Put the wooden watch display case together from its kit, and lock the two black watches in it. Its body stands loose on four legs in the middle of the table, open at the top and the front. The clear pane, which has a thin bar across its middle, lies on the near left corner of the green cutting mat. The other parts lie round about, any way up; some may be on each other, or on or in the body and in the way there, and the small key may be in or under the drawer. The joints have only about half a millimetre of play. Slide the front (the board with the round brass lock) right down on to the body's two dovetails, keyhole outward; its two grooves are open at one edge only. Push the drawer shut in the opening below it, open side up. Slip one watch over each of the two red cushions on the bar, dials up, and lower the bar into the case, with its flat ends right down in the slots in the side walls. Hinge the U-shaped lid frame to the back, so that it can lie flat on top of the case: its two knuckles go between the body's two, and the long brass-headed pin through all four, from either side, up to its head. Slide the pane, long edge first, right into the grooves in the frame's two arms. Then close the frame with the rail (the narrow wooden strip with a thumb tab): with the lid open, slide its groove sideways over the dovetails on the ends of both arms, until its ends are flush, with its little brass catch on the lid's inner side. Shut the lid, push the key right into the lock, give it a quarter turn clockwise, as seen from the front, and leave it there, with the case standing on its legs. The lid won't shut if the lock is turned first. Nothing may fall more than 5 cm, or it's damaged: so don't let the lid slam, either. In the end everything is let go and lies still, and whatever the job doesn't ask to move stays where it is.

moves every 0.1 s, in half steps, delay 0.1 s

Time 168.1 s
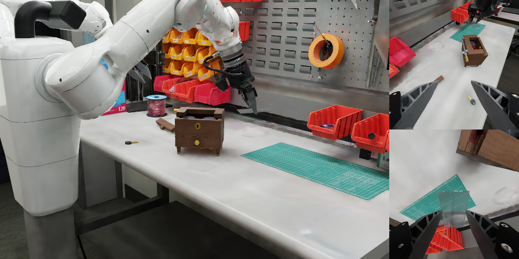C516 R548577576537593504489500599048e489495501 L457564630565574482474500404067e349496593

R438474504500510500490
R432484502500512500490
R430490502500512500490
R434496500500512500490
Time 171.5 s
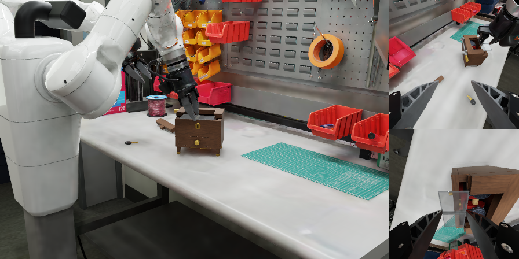C516 R503584577533594492524500597048e471487510 L457564630565574482474500404067e349496593

R498502502
R496502504
R496502504
R496502504500498502490
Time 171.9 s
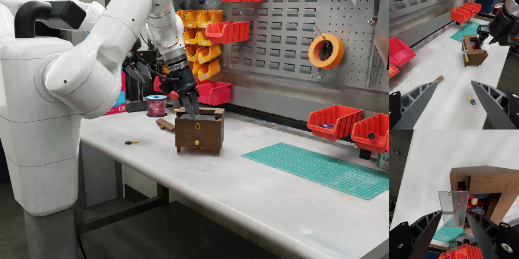C516 R504583578532594492524500597048e471488510 L457564630565574482474500404067e349496593

R498502504498494500490
Re486496505
R500500502500496496490
R502498504
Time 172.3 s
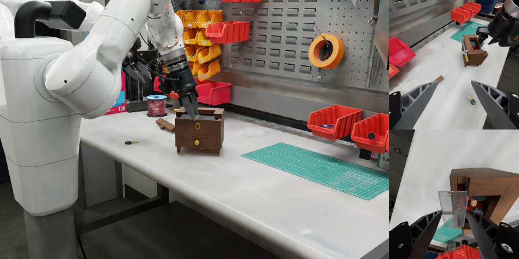C516 R503584578533594492521500598048e470488511 L457564630565574482474500404067e349496593

R500498506500496498490
R502500508
R503500510500496502490
R500502506
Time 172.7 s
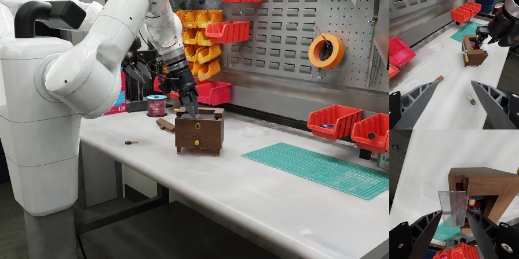C516 R504583579534594493519500598048e469487511 L457564630565574482474500404067e349496593

hold
hold
hold
R500500506
R501500510
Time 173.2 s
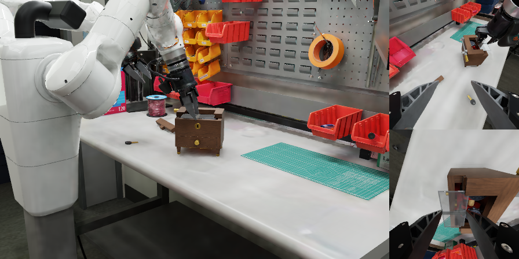C516 R504583580533594493519500598048e469488512 L457564630565574482474500404067e349496593

R501500514
R501500516
R501502512
R501502510
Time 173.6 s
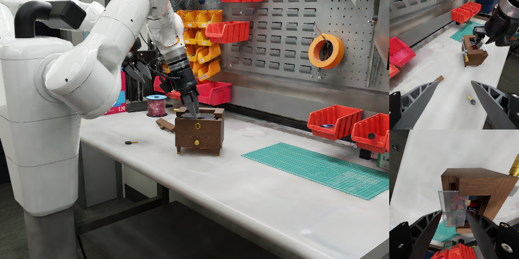C516 R504583582533594493519500598048e469490513 L457564630565574482474500404067e349496593

R503500512
R503500510
R501502512
R501500514
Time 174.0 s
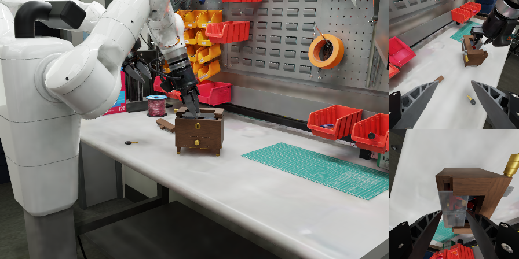C516 R505583584533594494519500598048e469491515 L457564630565574482474500404067e349496593

R501500510
R500500504
hold
hold
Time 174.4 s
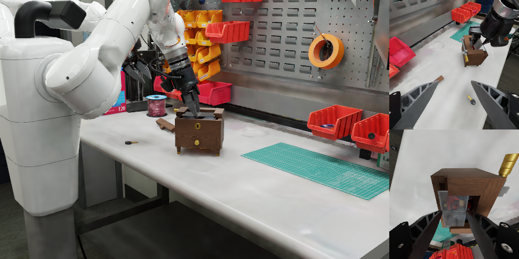C516 R505583586533594494519500598048e469492516 L457564630565574482474500404067e349496593

hold
R500502500500500500514
R500502500500500500509
R498498500516500497507
R498492498532500494500
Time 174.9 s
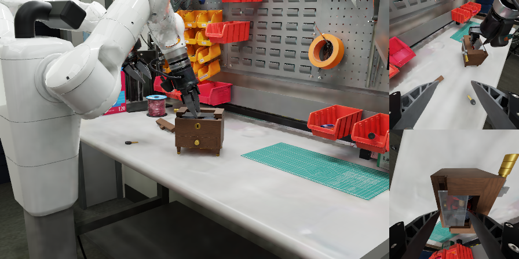C516 R505584587534594496518498598057e469491515 L457564630565574482474500404067e349496593

R498486492534500494500
R496488492532500494500
R496496498516500497500
R498498504
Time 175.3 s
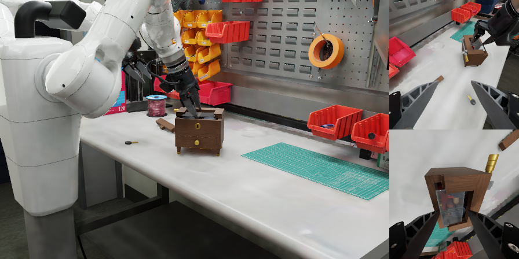C516 R505582587538591517518475595057e472483504 L457564630565574482474500404067e349496593

R501500512e508508506
R501502512e510510505
R501502512
R503500510
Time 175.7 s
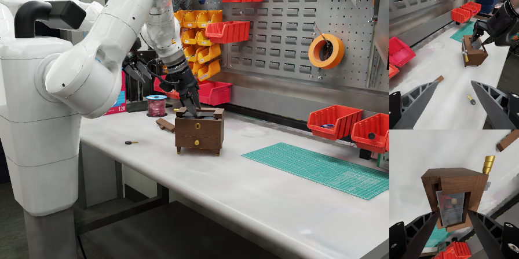C516 R505582589538591517518475595057e473484504 L457564630565574482474500404067e349496593

R500500508
R500500508
R500500506
hold
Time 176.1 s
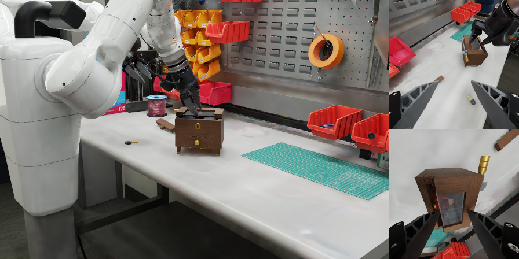C516 R506582591538591517518475595057e473485505 L457564630565574482474500404067e349496593

hold
hold
R491482490
R483464481
R479452477
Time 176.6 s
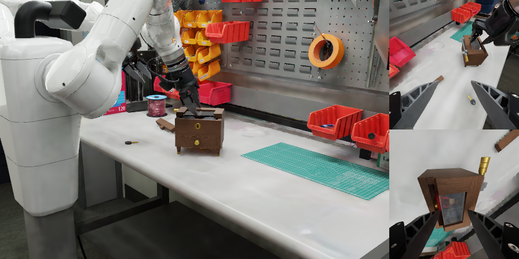C516 R504580590538591517518475595057e472484505 L457564630565574482474500404067e349496593

R479452477
R487470487
R496488496
hold
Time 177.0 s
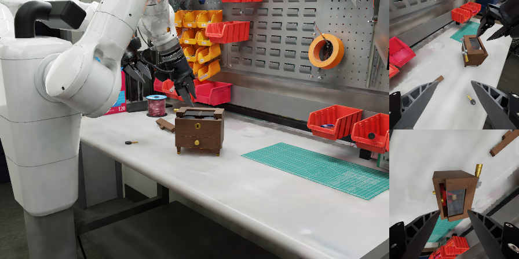C516 R501573587538591517517475595057e470480500 L457564630565574482474500404067e349496593

hold
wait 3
R513496481509510510500 L506518508512510505471
R524494463515522519500 L515534517523518509471
R533492454517526523500 L521542519527520510483
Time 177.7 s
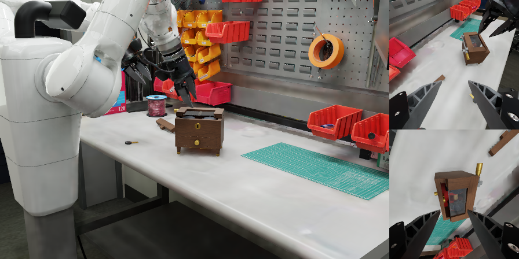C516 R502572584534592519524472593057e473479496 L458566631562576484469505405048e351495594

R531494454515526523500 L519544521527520510500
R533492452515526523500 L519544519527520510500
R533492454517526523500e552516423 L519544521527520510500
R533494454517526523500e551522421 L521544519527520510500
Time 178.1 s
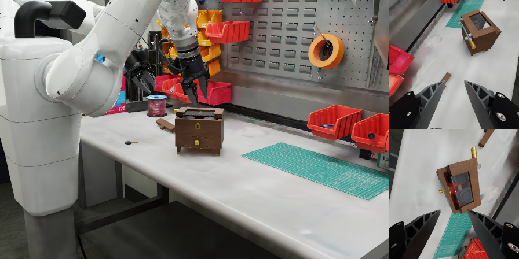C516 R509571574522594525546468583057e483480482 L462575636555583491455521413038e360493595

R527494456517524523500 L521544519527520510500
R529494456517524523500 L519544517527522510500
R533492454517526523500 L519544519527522510500
R533494452515528523500 L519544519527520510500
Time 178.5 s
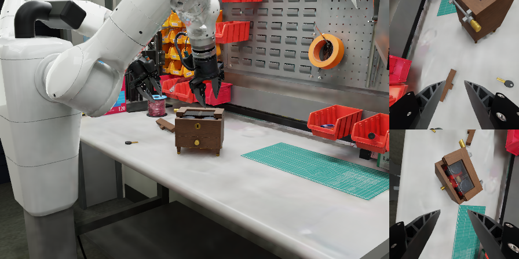C516 R514569565511594533565468568057e491484466 L466584641548588501441533427038e369492596

R531494454515526523500 L521544519527520510500
R531494456517526521500 L519544517527520510500
R533492454517526521500e521552423 L519546517527520510500e536510504
R531492454517526523500e518556425 L517546515527520510500e536512506
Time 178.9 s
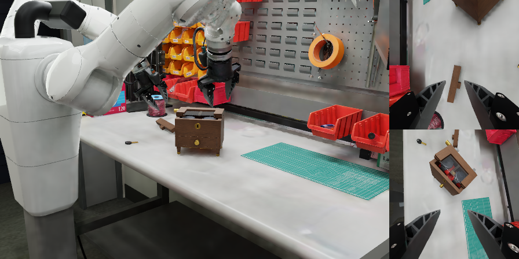C516 R521568556503590543582473551057e495492450 L470592646543590513429542444038e378492596

R531492456517526523500 L519546515525520511500
R531492456517526523500 L512528505514512507500
R531492454517526523500 L504512500
R528494458515524521500
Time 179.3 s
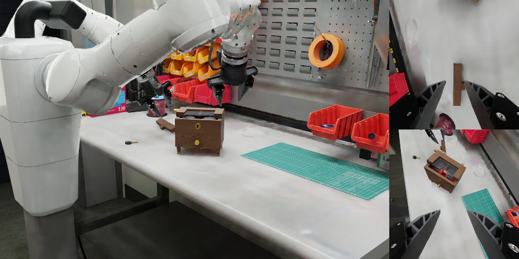C516 R528565546497583555594484529057e497504435 L473599648540589521421545458038e384494596

R524494465513520519500
R520496473511516515500
R515498485506508508500
R509498487504506506500
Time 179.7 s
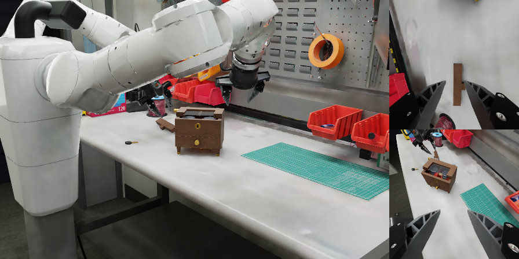C516 R531565540495579561598492518057e497511428 L473599648539589521421545458038e384494596

R511496485504508506500
R513498485504510506500
R511500487504508506500
R511500487504508506500
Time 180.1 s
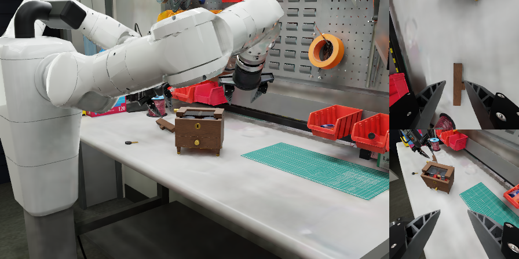C516 R533564538495577564599496513057e496515425 L473599648539589521421545458038e384494596

R511500485504508506500
R511498487504506506500
R508500492
R506502496
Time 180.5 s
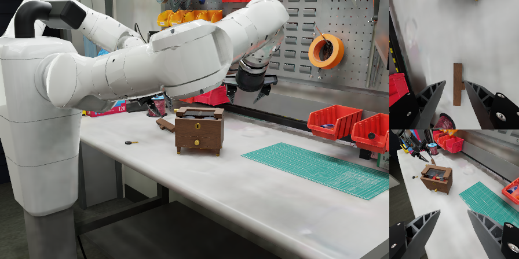C516 R534563536494574567600500508057e496519423 L473599648539589521421545458038e384494596

R504502498
R504502500
R504502500
R502502500
R500502500
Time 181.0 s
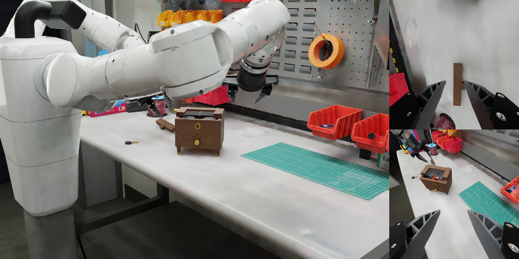C516 R535563535495574567600500508057e496519422 L473599648539589521421545458038e384494596

hold
L506520502
L510542503
L506534500
L508528500498502502500
L514526503
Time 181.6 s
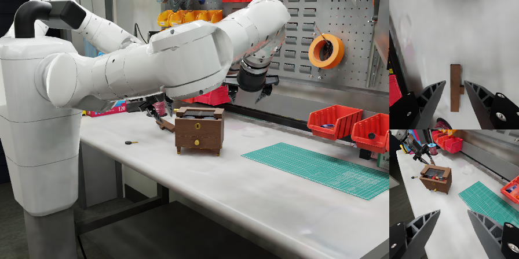C516 R535563535495574567600500508057e496519422 L474605649539590521421544458038e387497597

L512530499
L510524499
L510518499
L508514500
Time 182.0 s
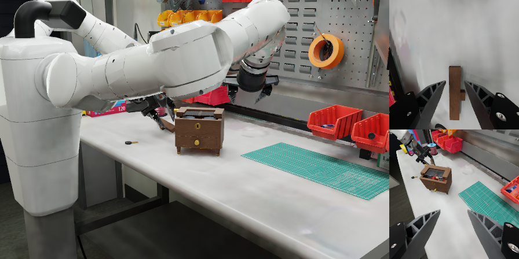C516 R535564535495574567600500508057e496519422 L476610650538590521420544458038e390500599

L508508498
L508508498
L510510499
L508512500
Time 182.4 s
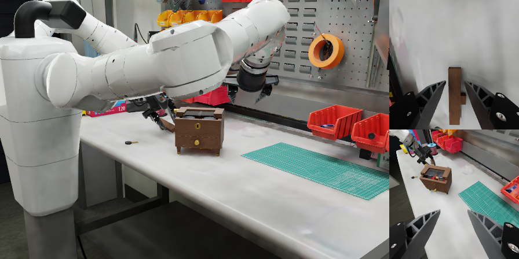C516 R535564535495574567600500508057e496519422 L477612650538590521420544458038e391501599

L508510500
L506504498
L504500496
L504498496
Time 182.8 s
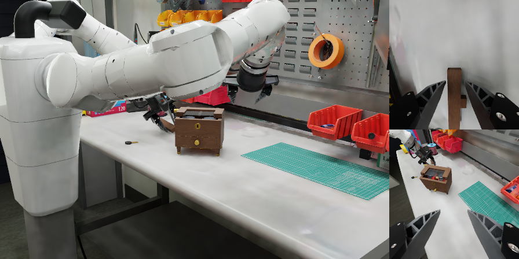C516 R535564535495574567600500508057e496519422 L477614651538590521420544458038e393503599

L504498496
L504498496
L504498496
hold
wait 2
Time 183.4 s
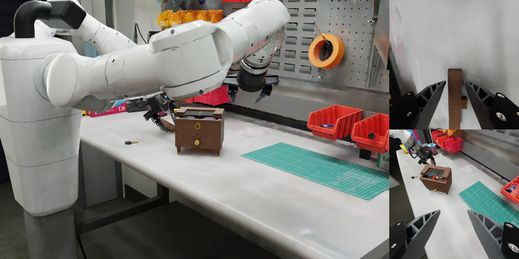C516 R535564535495574567600500508057e496519422 L478614650539590521420544458038e393503599

hold
L500500498
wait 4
L500500500500500500462
L500500500500500500462
